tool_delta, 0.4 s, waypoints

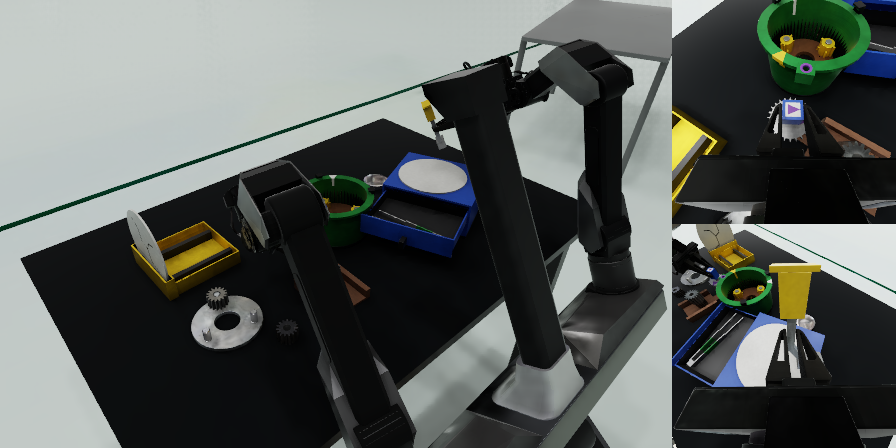R 245 481 1064, -91 42 5, 6 0 100, 10. L -88 598 803, 26 53 81, 95 1 -32, 24. Camera 694, 0 59 81, 100 0 0

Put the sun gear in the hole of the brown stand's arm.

R500500500500500500490 L497500503500500500520
